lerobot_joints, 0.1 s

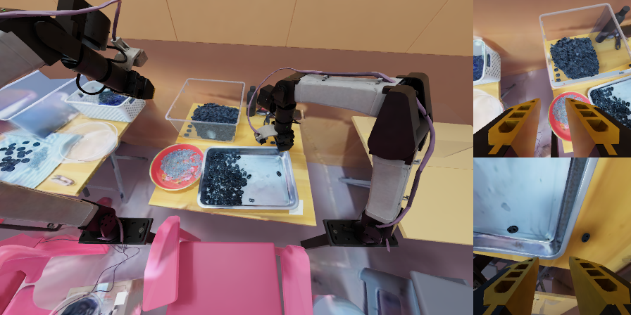R joints 40 121 102 -75 5 -60, 308 -166 82, -1 -12 -99, 99 17 -3, 43. L joints -15 84 90 -60 0 0, 357 297 272, 57 -16 -81, -28 -96 0, 35. Camera -81 4 558, 56 0 -83, 1 -100 0
{"right_j1.pos": 39.6, "right_j2.pos": 121.1, "right_j3.pos": 101.6, "right_j4.pos": -75.5, "right_j5.pos": 5.0, "right_j6.pos": -60.0, "right_grip.pos": 46, "left_j1.pos": -15.5, "left_j2.pos": 84.3, "left_j3.pos": 89.9, "left_j4.pos": -59.6, "left_j5.pos": 0.4, "left_j6.pos": 0.4, "left_grip.pos": 37}

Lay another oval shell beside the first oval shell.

{"right_j1.pos": 45.6, "right_j2.pos": 113.8, "right_j3.pos": 93.2, "right_j4.pos": -74.7, "right_j5.pos": 8.0, "right_j6.pos": -57.3, "right_grip.pos": 51, "left_j1.pos": -15.5, "left_j2.pos": 84.3, "left_j3.pos": 89.9, "left_j4.pos": -59.6, "left_j5.pos": 0.4, "left_j6.pos": 0.4, "left_grip.pos": 37}
